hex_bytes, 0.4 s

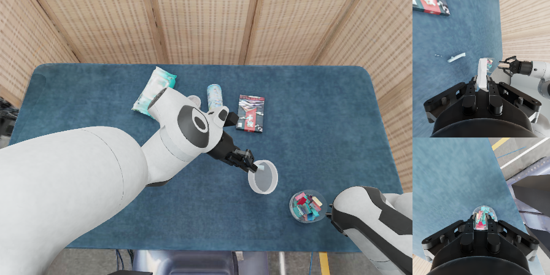R 379 752 74, -15 98 13, -55 3 -84, 23. L 124 689 190, 71 63 -31, 58 -77 -25, 21. Camera 848, 1 93 38, 100 -1 0

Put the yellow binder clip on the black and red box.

73482A822978A8D9F6C9B8027F97FD7F97EA807FFF
